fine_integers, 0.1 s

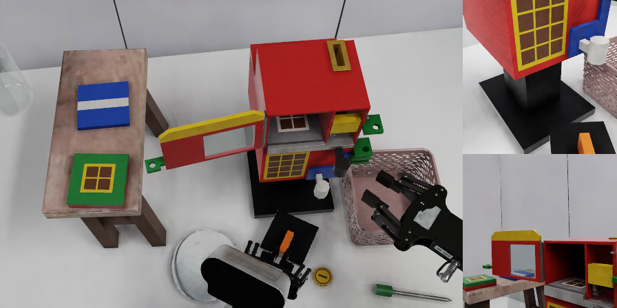R 355 -132 226, 73 69 -3, 69 -73 0, 28. L 337 -17 67, 67 -45 -59, -55 -83 1, 10. Camera 109 81 834, 46 -6 -88, -12 -99 0
35495,-13200,22573,-18067,-7160,-17539,2843,33658,-1709,6739,24803,-7377,12450,964

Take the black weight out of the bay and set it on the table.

35509,-13544,22478,-18168,-7183,-17538,3015,33048,-2242,3697,24747,-7491,12576,0
